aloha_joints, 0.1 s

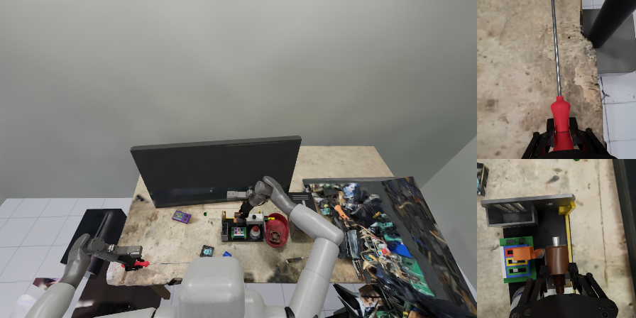R joints 96 33 -100 -75 41 34 63, 498 -71 124, 1 42 -91, 100 -2 1, 30. L joints -54 102 72 -98 -33 -10 -75, 271 413 61, 1 -50 -86, -100 -2 1, 21. Camera -82 -40 1149, 70 -2 -72, -2 -100 1
[-0.935, 1.779, 1.262, -1.704, -0.579, -0.178, -1.315, 0.28, 1.673, 0.573, -1.751, -1.301, 0.717, 0.592, 1.105, 0.41]

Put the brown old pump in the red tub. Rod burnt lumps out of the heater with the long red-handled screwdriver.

[-0.941, 1.788, 1.255, -1.712, -0.585, -0.176, -1.319, 0.00, 1.686, 0.573, -1.747, -1.303, 0.721, 0.595, 1.119, 0.01]
